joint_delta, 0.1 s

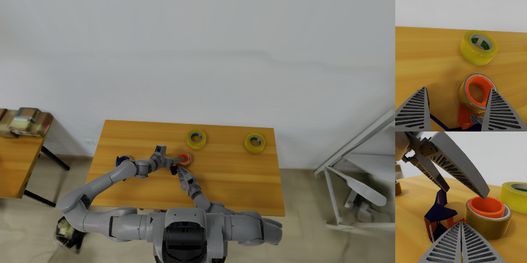R joints -70 -44 -66 -123 31 -9 -40, 420 73 18, 81 46 -37, 50 -87 0, 0. L joints 52 74 39 -135 -106 33 39, 478 108 72, 54 -37 -76, -33 -92 22, 118. Camera -127 -32 1378, 52 0 -86, 1 -100 1

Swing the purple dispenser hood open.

R500499500500503496500500 L491483507506496513510502
